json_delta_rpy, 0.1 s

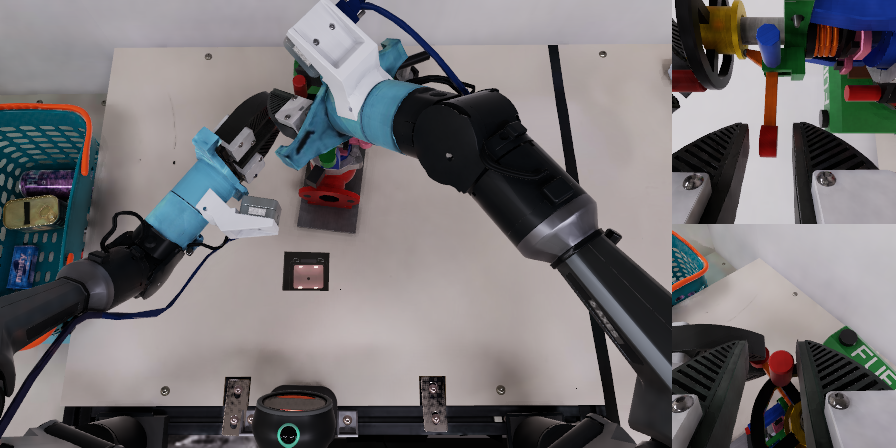R 401 34 251, 55 60 -58, 75 -66 2, 31. L 406 71 187, 80 -60 0, 0 1 -100, 29. Camera 106 -15 709, 28 1 -96, 0 -100 -1

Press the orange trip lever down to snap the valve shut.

{"right": {"position": {"x": -0.8, "y": -0.6, "z": 0.8}}, "left": {"position": {"x": -0.4, "y": 0.8, "z": 0.1}, "grip": 0.32}}
